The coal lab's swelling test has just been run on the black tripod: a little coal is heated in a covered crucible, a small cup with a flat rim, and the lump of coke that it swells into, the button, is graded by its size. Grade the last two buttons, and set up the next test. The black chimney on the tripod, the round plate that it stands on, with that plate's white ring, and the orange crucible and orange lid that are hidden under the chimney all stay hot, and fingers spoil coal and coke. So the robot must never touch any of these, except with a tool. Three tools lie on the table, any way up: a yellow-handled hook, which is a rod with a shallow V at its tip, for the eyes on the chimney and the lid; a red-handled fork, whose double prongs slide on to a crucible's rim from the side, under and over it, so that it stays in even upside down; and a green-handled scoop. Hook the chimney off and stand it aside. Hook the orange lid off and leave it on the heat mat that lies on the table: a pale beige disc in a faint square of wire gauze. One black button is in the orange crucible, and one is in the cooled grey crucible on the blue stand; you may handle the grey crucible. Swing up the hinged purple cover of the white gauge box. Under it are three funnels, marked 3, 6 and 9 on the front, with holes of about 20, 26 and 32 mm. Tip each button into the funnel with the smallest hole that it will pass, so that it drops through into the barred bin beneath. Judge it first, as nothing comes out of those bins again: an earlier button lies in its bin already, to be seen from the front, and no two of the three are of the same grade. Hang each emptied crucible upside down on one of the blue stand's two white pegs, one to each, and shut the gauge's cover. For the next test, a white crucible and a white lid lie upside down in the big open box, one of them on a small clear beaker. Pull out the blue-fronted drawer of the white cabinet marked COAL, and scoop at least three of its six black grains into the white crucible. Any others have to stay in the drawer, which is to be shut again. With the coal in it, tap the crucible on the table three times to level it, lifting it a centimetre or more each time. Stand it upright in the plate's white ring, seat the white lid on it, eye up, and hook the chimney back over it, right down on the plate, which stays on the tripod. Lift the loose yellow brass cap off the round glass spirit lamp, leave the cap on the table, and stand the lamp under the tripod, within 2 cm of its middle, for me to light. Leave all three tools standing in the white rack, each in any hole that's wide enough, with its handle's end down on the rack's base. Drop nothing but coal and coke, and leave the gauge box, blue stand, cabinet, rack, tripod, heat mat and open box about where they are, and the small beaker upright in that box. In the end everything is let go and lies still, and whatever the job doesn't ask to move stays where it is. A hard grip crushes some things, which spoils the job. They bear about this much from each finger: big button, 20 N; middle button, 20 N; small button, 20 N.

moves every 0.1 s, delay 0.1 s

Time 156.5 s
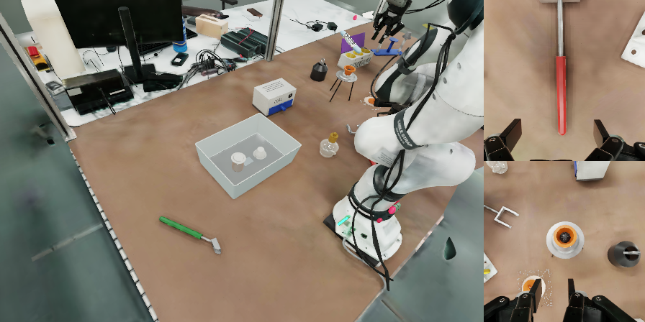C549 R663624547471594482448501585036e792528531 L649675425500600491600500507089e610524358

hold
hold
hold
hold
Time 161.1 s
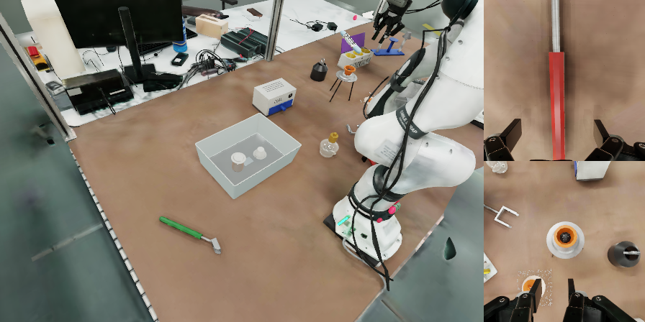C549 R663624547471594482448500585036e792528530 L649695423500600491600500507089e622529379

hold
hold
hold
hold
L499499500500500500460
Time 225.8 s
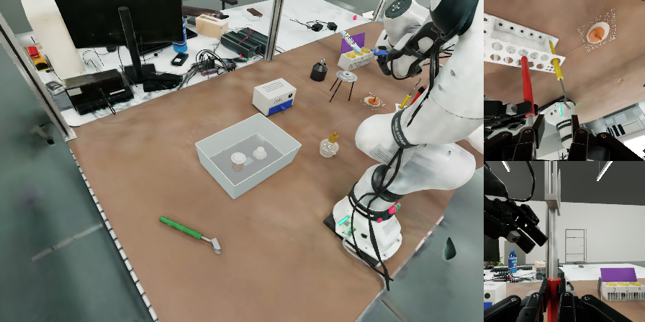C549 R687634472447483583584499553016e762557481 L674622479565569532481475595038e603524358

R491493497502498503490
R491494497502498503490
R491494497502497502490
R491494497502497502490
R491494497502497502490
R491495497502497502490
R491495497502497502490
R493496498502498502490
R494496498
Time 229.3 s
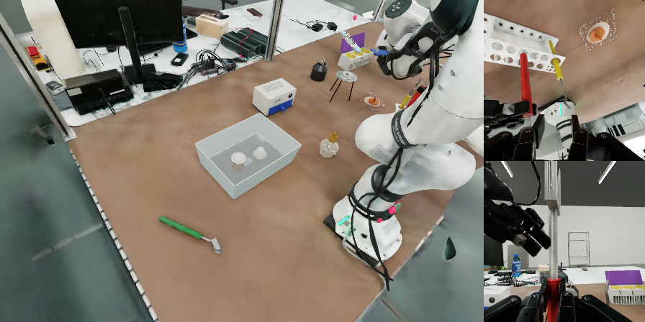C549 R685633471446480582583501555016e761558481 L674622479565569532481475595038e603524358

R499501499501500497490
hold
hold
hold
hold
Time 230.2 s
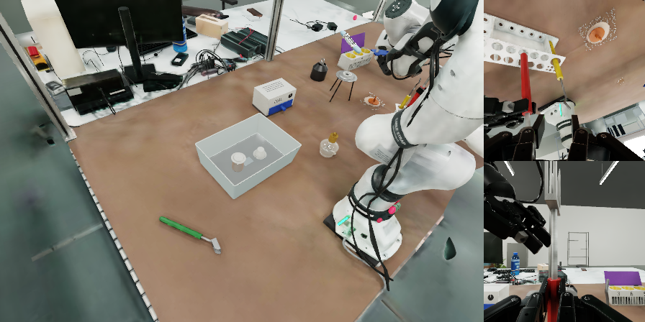C549 R685634471446480582584498555016e761558480 L674622479565569532481475595038e603524358

hold
R499502500
R500504500
R500506501
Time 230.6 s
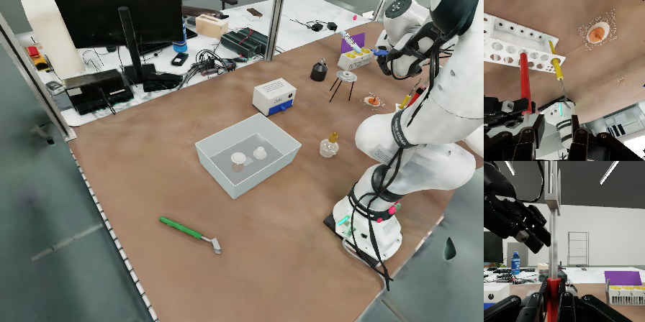C549 R685634471446481582583498555016e761558480 L674622479565569532481475595038e603524358

R500507501
R500509501
R500511502
R500513502
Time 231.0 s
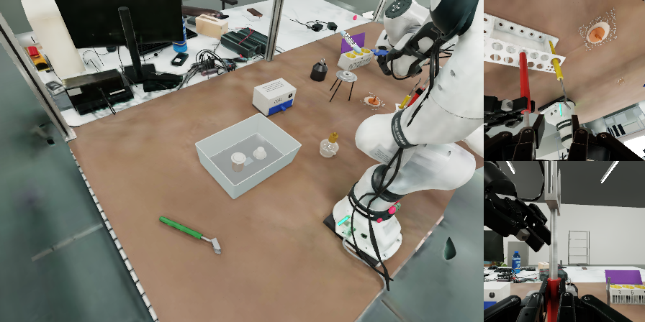C549 R685635471445481581583497555016e761559480 L674622479565569532481475595038e603524358

R500514502
R500514501
R500514501
R500511500
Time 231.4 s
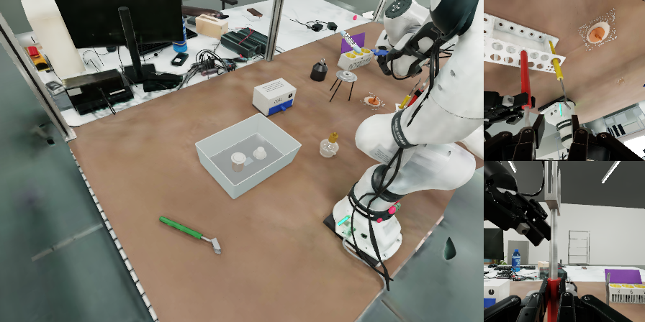C549 R685637471445481581583496555016e760560480 L674622479565569532481475595038e603524358

R500509500
R500507500499501503490
R500505501499501503490
R500505501499501503490
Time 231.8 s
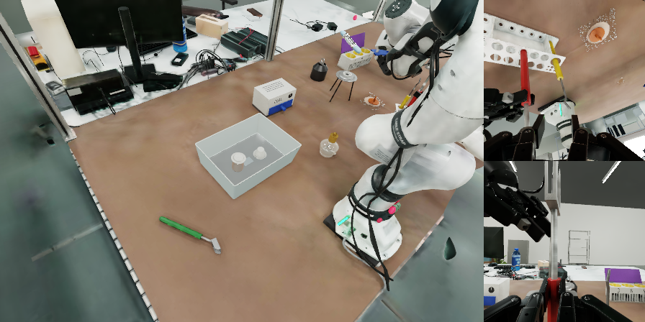C549 R685638471445482581583496555016e760560480 L674622479565569532481475595038e603524358

R500505501
R501505501
R501505501
R501505501
R501506501
R501506501
R502505501
R502504501
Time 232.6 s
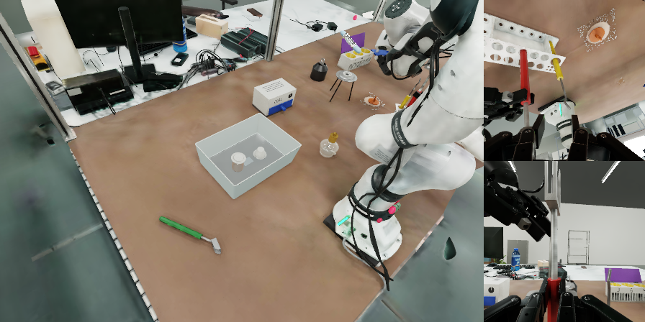C549 R684639471445482582583496555016e760561479 L674622479565569532481475595038e603524358

R502503501
R502502501
R502502502
R502502502
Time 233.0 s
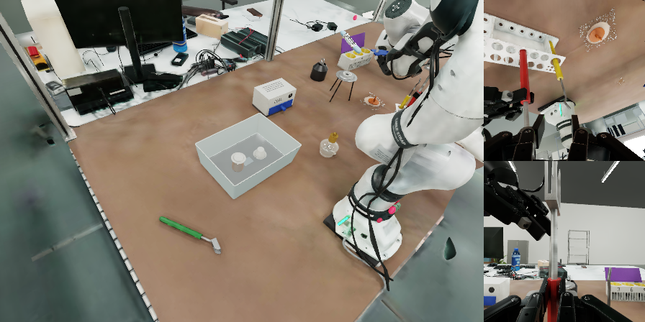C549 R684639471445482582583496555016e759561479 L674622479565569532481475595038e603524358

R502502502
R502501501
hold
hold
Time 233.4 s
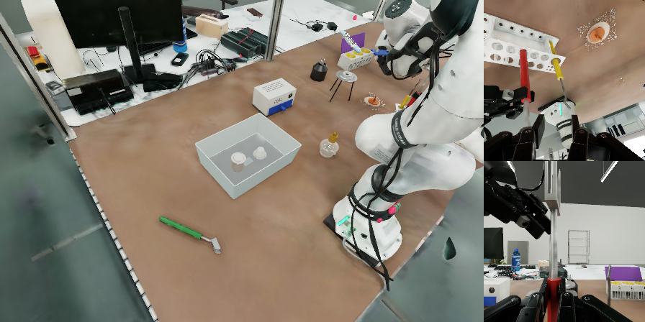C549 R684640471445481582583497555016e759562479 L674622479565569531481475595038e603524358

R502499501
R502499501
hold
hold
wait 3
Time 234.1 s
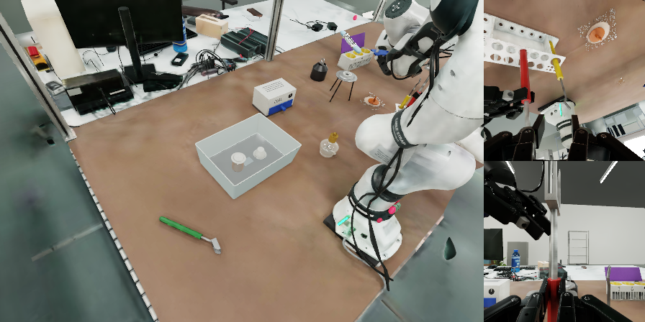C549 R684639471446481582583498555016e759562479 L674622479565569531481475595038e603524358

hold
R501506500
R500510500
R500515500
R500517501
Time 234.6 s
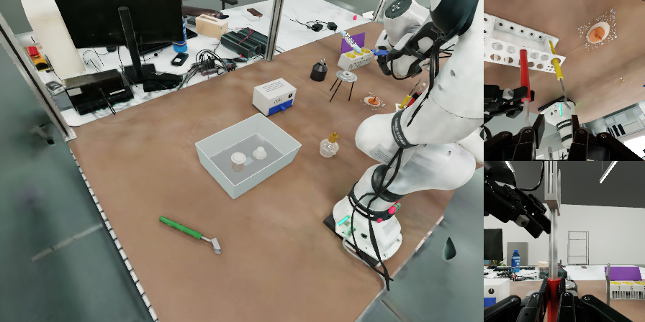C549 R685641471446481582584498555016e759563479 L674622479565569531481475595038e603524358

R500518500
R500518500
R500517500
R499517499
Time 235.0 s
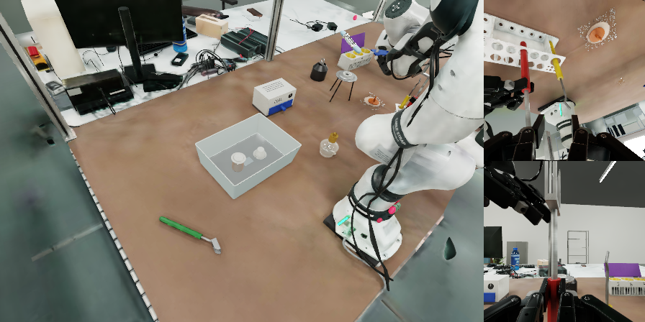C549 R685646471446481582584498555016e757566477 L674622479565569531481475595038e603524358

R499516499
R499516499
R499515499
R499514499
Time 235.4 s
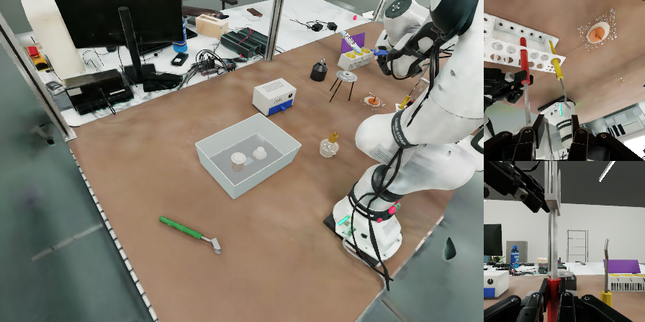C549 R685652471446481582584498554016e756570476 L674622479565569531481475595038e603524358

R499512499
R498510499
R498509499
R498509499
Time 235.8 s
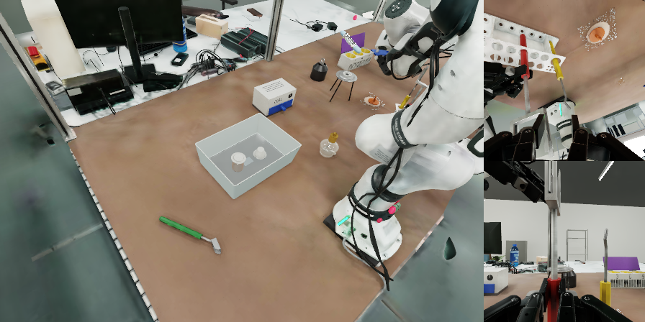C549 R685655471446481582584498554016e755573475 L674622479565569531481475595038e603524358

R498507499
R498504499
R498502499
R498500499
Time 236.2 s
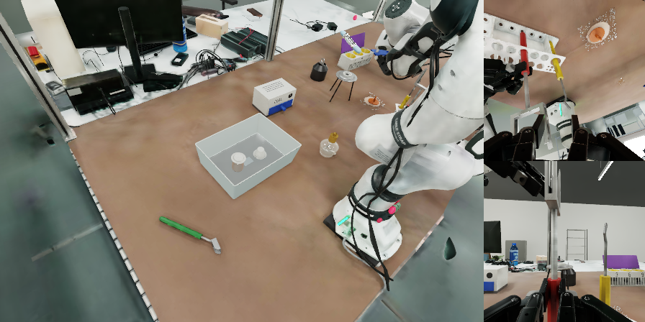C549 R685657471447481582584498554016e754574474 L674622479565569531481475595038e603524358

R498499499
R498499499
R498499499
R498499499
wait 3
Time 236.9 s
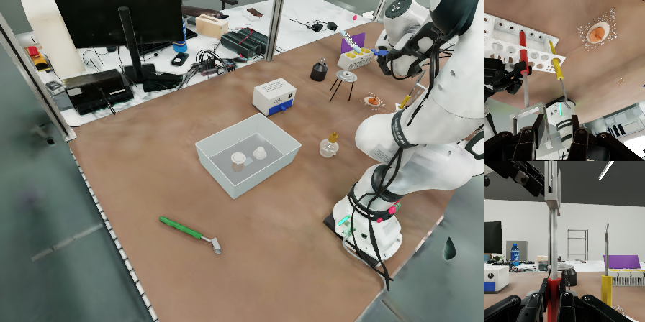C549 R685657471446481582584498554016e754575474 L674622479565569531481475595038e603524358

hold
hold
R500500500500500499519 L487503493498498502526
R500500500500500499519 L474505485496496504526
R500500500500500499519 L462508478494494505525
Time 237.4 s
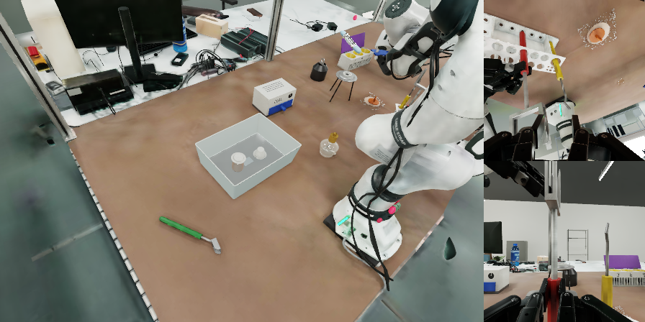C549 R685657471446481582584499555021e754575474 L673622479564570531481475595045e603524358

R500500500500500499511 L465505478496495504513
L462504474496495504500
L461505471495495505500
L457507468494494506500
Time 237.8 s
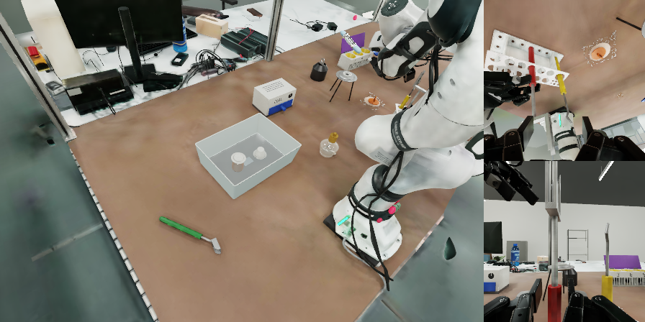C549 R685657471446481582584499555035e754575474 L662625475559575531476480595064e599524352

L466505474496495504500
R504499494 L466504473496495505500
R508498488 L465505472496495505500
R513497482 L460507469495494506500
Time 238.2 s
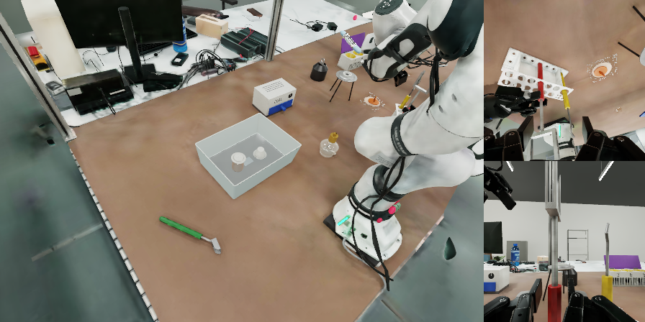C549 R685657470446481582584499555035e755575474 L651627469554579529472484595064e597525344

R512497483 L468505475496496505500
R514497482 L466505474496495505500
R516497482 L464505473496495506500
R518498482499503499500 L459507471495494507500
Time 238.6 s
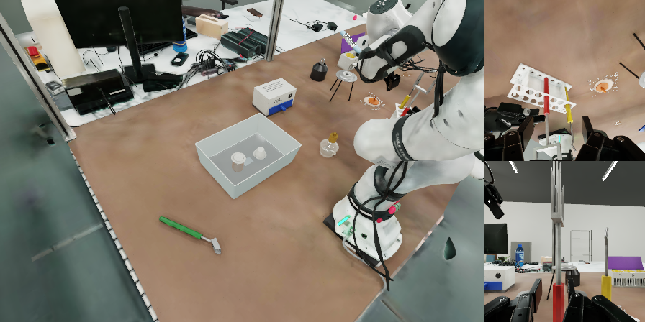C549 R687656465444480580582498557035e756575472 L642628464550582528469487594064e596527338

R517500486499504498500 L467505476496495506500
R523496498497505495464 L466505475496494506500
R528491509494507491464 L464506475496494507500
R532484517492507488466 L459508472495493507500
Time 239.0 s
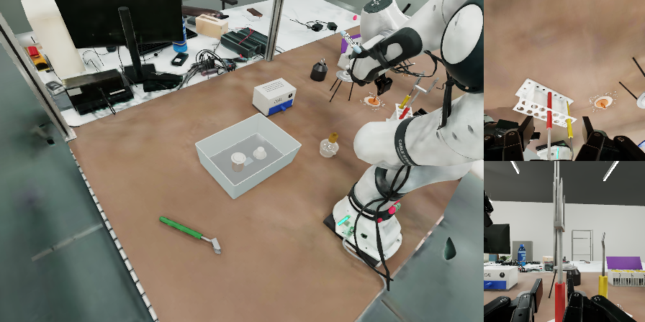C549 R691655461444482580582498557026e758574471 L632631458545586526465491593064e597528332

R526482518493506490481 L467505477496494506500
R525477526492505488500 L466506477496494506500
R526477533490505486500e520441535 L464507477496493507500
R530477539489505484500e526435541 L459509475495492508500
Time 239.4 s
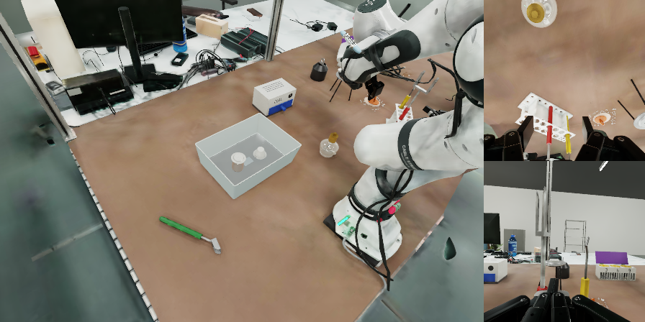C549 R698650464447491584585494553000e760566475 L622633453539589523460494591064e599529327

R525480533491504488500 L467507479497493507500
R526477535491503488500 L466507479497493507500
R528479538490504487500 L464508478496493507500
R531479542488505485500 L458510475495492508500
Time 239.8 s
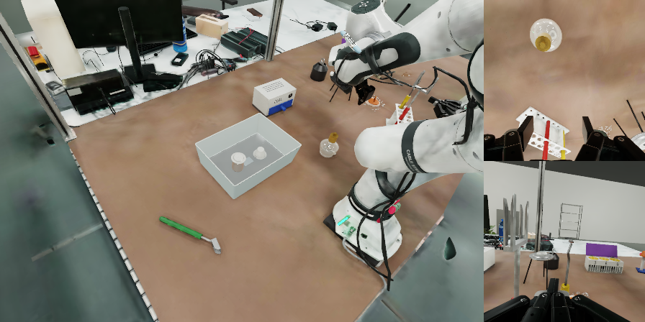C549 R703644472450504587586488550000e765552484 L611636448533592522454496589064e602530324

R525482535490504488500 L467507480496493507500e524505488
R523480537490504489500 L466507480496493507500e524504490
R524481540490504489500 L464508479496493508500
R526482545488505488500 L459511477495492508500
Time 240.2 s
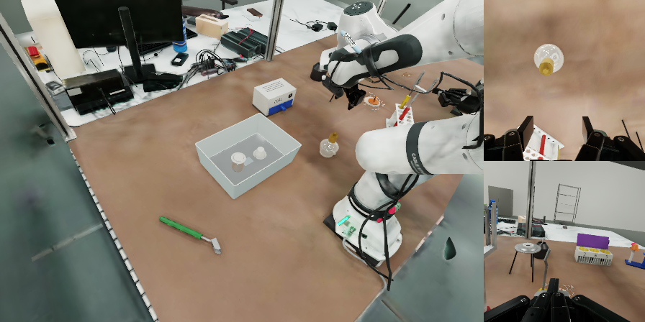C549 R709640481455518588586483548000e775540494 L601639444528594519449497586064e606531322

R522484538490504490500 L466509481496493507500
R519482541490504491500 L465510481496492507500
R519484543489504492500 L464511481495492507500
R519486547488505491500 L459513479495491508500
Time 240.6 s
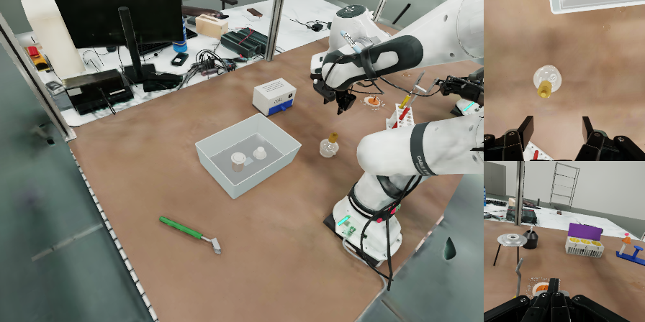C549 R713636493462531587586477546000e791530502 L590642438521596517442498581064e610531322

R517487539490504493500 L465511483496492506500
R514487541490505494500 L463513484495492506500
R513489542489505494500 L460515485495491506500
R511491546487506493500 L455518484494490507500
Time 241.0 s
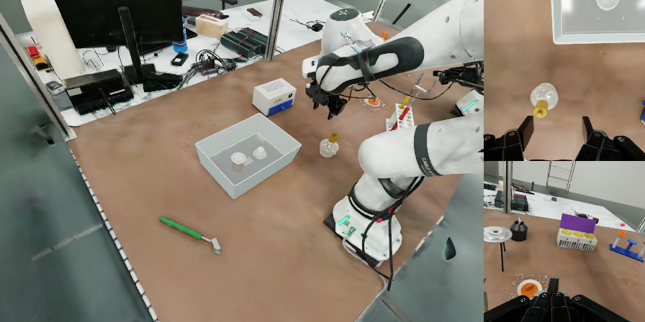C549 R716633504467540586586474545000e805526507 L581644434516597515437498577064e613531323

R509493538489505495500 L461517488495492506500
R508492539489505496500 L460519490495491506500
R508494539488504496500 L458520490495491506500
R508495543487505495500 L452522490495489506500
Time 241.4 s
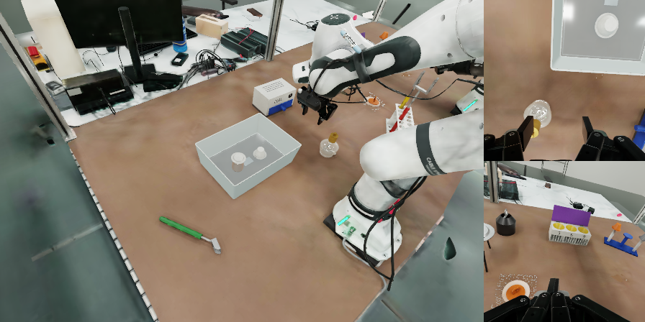C549 R717632517475550583586472543000e818525510 L570648430510599512430499571064e614529328

R507496536488504496500 L459519492496491505500
R506495537488504497500 L458520494495490505500
R505496537488504497500 L456521495495490505500
R504497541487505497500 L451523496494488505500
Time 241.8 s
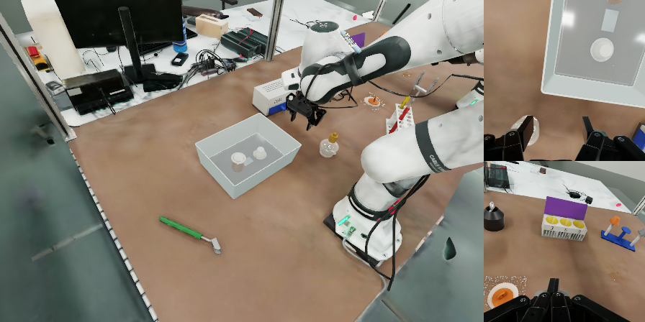C549 R718631530480558579586471542000e825525513 L560653427506599510423498564064e613527335

R503498533489504498500 L458521497495491504500
R501498534488504498500 L457524499495490503500
R500499535488504498500 L456527501495488503500
R498499540487504498500 L453530501494486503500
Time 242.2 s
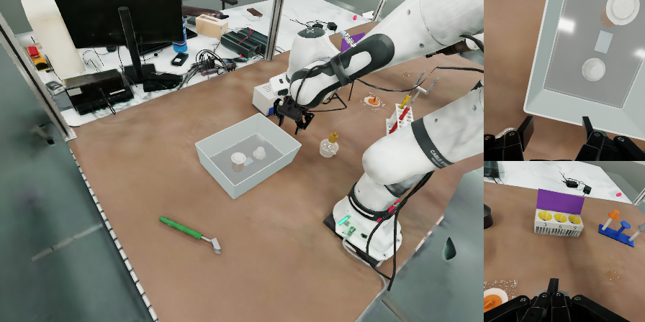C549 R718631542486565575586471542000e828526515 L550659426503600507416498555064e608525344

R499499532489504499500 L460526501495489502500
R497499533489503500500 L460528503494489502500
R495498534489503500500 L459530505495487502500
R493498540489503500500 L456533507495485502500
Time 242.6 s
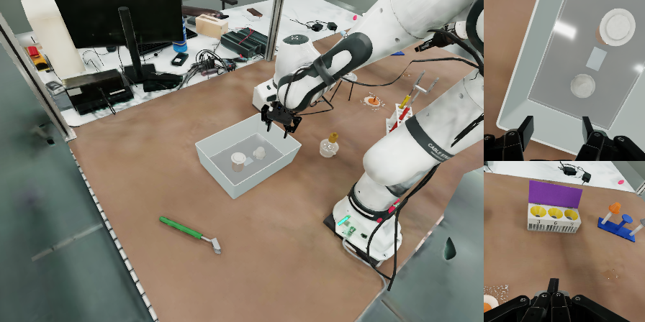C549 R717632552490571570587472541000e828526517 L542664426502600504411500545064e602524354

R493496534491503501500 L463530506496488501500
R490496535491503501500 L473523505497493501500
R487498537491503501500 L484515505498496501500
R485500542490503501500 L491508504
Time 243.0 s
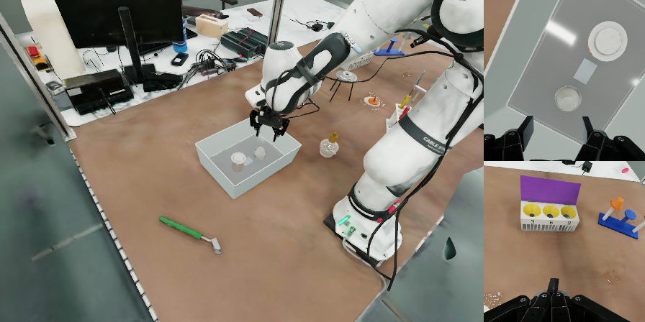C549 R717633565492577563587474542000e827525519 L533671427501600500406501535064e595525364

R485501535491503500500 L494504504
R483503537491503500500 L496503503
R480505538490504500500 L496503503
R478506542489504500500 L496504502
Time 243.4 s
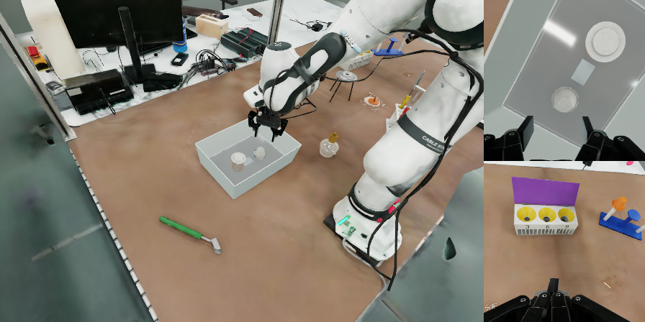C549 R716633575494581558588477542000e825525521 L532671427500600500406501534064e594526366

R480505535491504500500 L496504502
R479506538491503500500 L496504502
R478507538491503501500 L496504502
R476507543490503501500 L496504502
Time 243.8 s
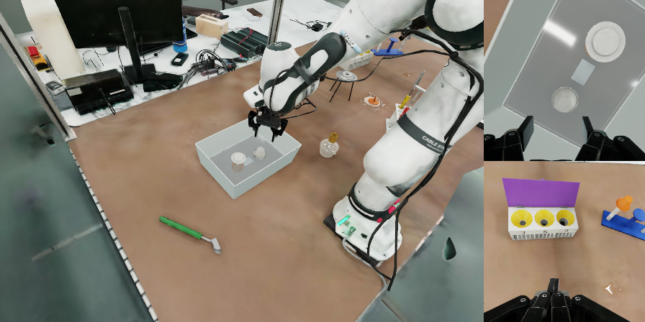C549 R713635586496585552588479542000e818524524 L532671427500600500406501534064e594526366

R479505537492503501500 L497504502
R477506539492503501500 L498504502
R475508540492503502500 L499503502
R473509544491503502500 L500502502
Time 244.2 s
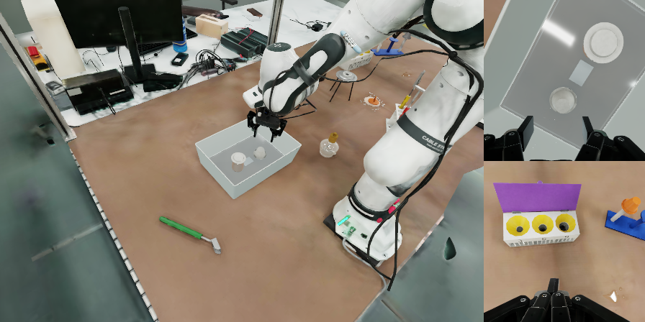C549 R709638598497589545589482543000e808525528 L531672427500600500406500534064e594526366

R477507539493502502500 L500501502
R476508541494502502500 L500501502
R474509542493502502500 L500501502
R472510545492502503500 L500501502
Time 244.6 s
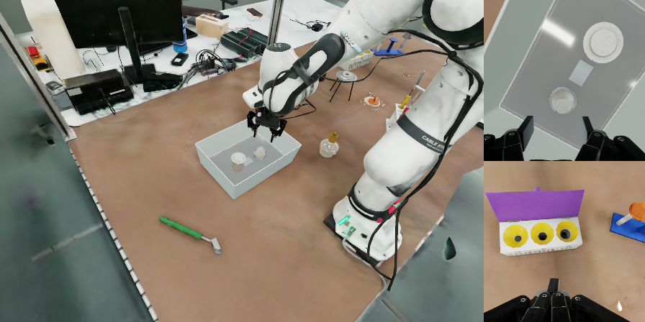C549 R705640608497592538589485543000e799526532 L531672427500600500406500534064e594526367

R475507540494502503500 L500501502
R474508543494502502500 L501501502
R473510543494502502500
R471510547493502503500
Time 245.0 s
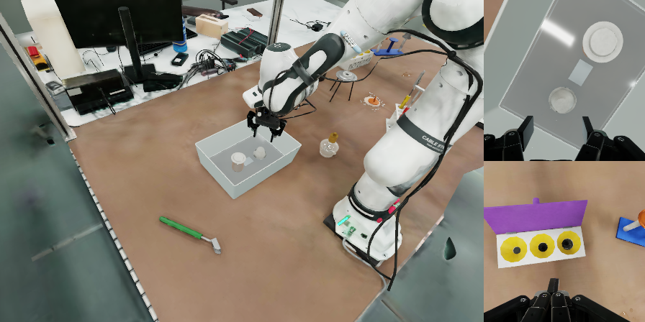C549 R702643618496594533589488544000e791529535 L531672427500600500406500534064e593526367

R475508540494502502500
R475509541494502502500
R474510541493502502500
R472511543492502502500e467528535
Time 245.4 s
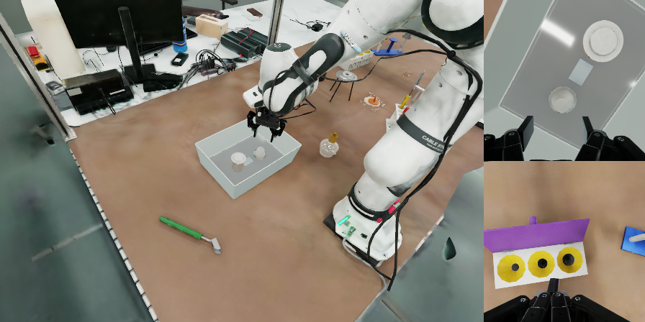C549 R697646630495596527589492544000e781534542 L531672427500600500406500534064e593526367

R475509537493502502500e473525531
R474510539492502502500
R472511540491502503500
R470511543490502503500
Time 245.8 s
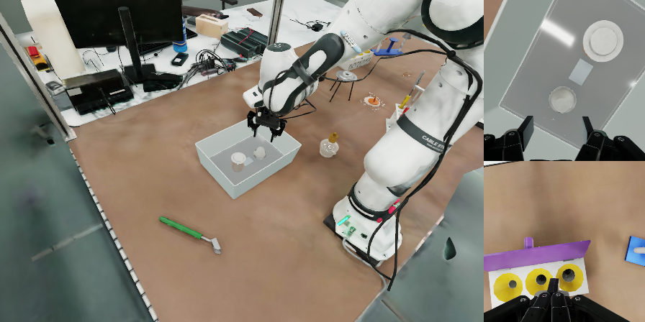C549 R694649640495597523590494544000e775540549 L531672427500600500406500534064e593526367

R472509536492501503500
R472516536493501503500
R472522533493501503500
R475522527493501503500
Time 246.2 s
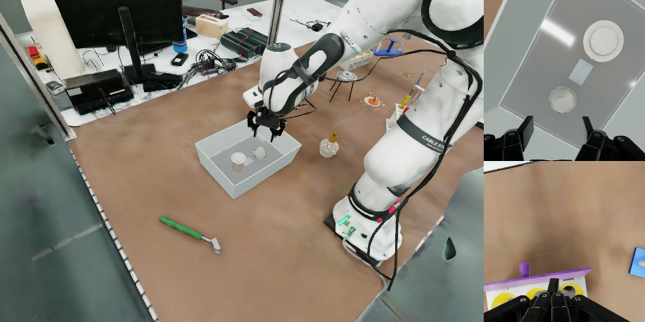C549 R690652651495598517590497544000e769548557 L531672427500600500406500534064e593526367

R479525519494501503500
R483525512496501504500
R485523505497501504500
R487515502497501504500
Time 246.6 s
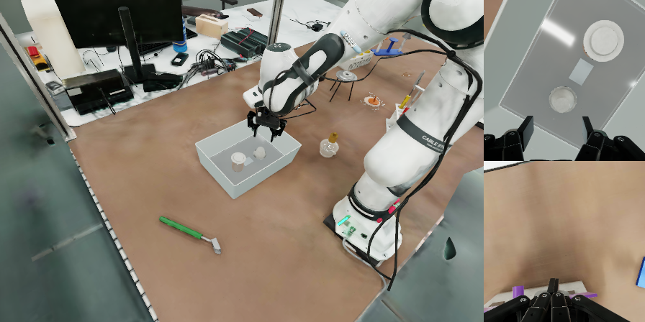C549 R687661656496599514590498544000e765556563 L531672427500600500406500534064e593526367

R487512501498501504500
R488509502498501505500
R488509503498501505500
R489510503498501505500
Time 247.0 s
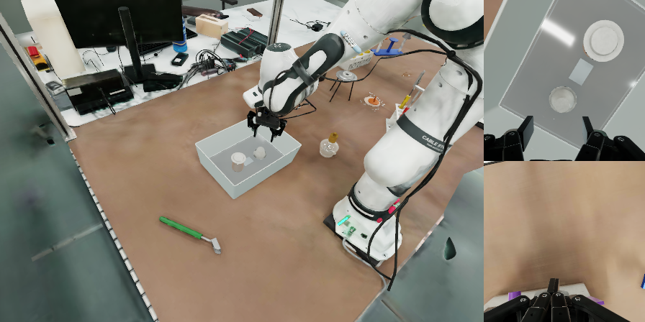C549 R687664656496599513590498544000e764558564 L531672427500600500406500534064e593526367

R489511503498502504500
R489511503498502504500
R489511502498502505500
R489508503498502505500
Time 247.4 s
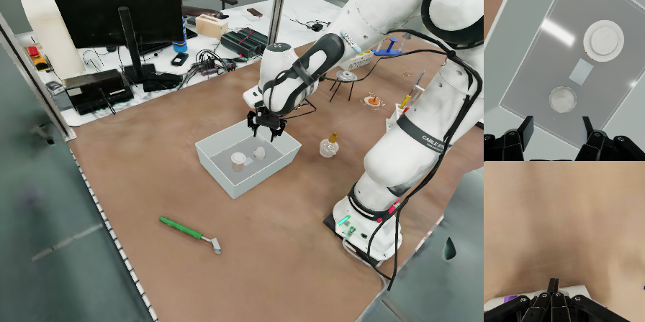C549 R687667656496599513590497544000e763560564 L531672427500600500406500534064e593526367

R489505503498502505500
R489502502498501505500
R489500502498501505500
R489500502498501505500
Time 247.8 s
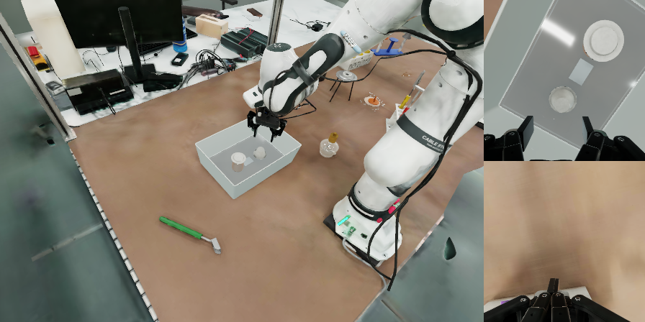C549 R687668656496599513590498544000e763560565 L531672427500600500406500534064e593526367

R489500502498502505500
R490500502498502504500
R490500502498502504500
R490500502498502504500
R490500502498502504500
R490500502498502504500
R491501502499501504500
R494501502
R496501502
